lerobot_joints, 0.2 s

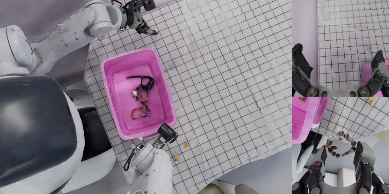R joints 57 -67 -63 -126 53 22 33, 299 -168 232, 2 1 -100, 52 -85 0, 58. L joints 89 -83 -103 -124 76 -4 -64, 458 335 245, 81 4 -59, 5 -100 0, 121. Camera 294 -64 1237, 5 11 -99, 96 -29 2
{"right_j1.pos": 57.3, "right_j2.pos": -67.1, "right_j3.pos": -63.3, "right_j4.pos": -125.7, "right_j5.pos": 53.3, "right_j6.pos": 21.7, "right_j7.pos": 33.5, "right_grip.pos": 48, "left_j1.pos": 88.8, "left_j2.pos": -82.5, "left_j3.pos": -102.8, "left_j4.pos": -124.1, "left_j5.pos": 76.3, "left_j6.pos": -4.2, "left_j7.pos": -63.8, "left_grip.pos": 100}

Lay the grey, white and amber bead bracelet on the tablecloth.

{"right_j1.pos": 60.1, "right_j2.pos": -63.6, "right_j3.pos": -68.3, "right_j4.pos": -126.7, "right_j5.pos": 49.1, "right_j6.pos": 18.5, "right_j7.pos": 33.9, "right_grip.pos": 36, "left_j1.pos": 88.8, "left_j2.pos": -82.5, "left_j3.pos": -102.8, "left_j4.pos": -124.1, "left_j5.pos": 76.3, "left_j6.pos": -4.2, "left_j7.pos": -63.8, "left_grip.pos": 100}
